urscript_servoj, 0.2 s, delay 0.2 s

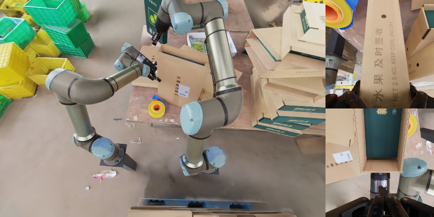R joints 108 -73 47 -78 -73 -49, 539 65 809, 13 35 -93, -94 34 0, 1. L joints 69 -70 97 -120 -151 -272, 522 19 544, -29 -82 -50, 94 -34 0, 74. Camera -170 -31 1363, 47 3 -88, 7 -100 0
servoj([1.8764, -1.2821, 0.8243, -1.3661, -1.2747, -0.8620]) # right
rq_move(253) # right
servoj([1.1962, -1.2170, 1.6918, -2.0896, -2.6282, -4.7493]) # left
rq_move(39) # left

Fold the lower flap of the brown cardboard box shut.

servoj([1.8849, -1.2929, 0.8905, -1.4239, -1.2764, -0.8534]) # right
rq_move(255) # right
rq_move(156) # left
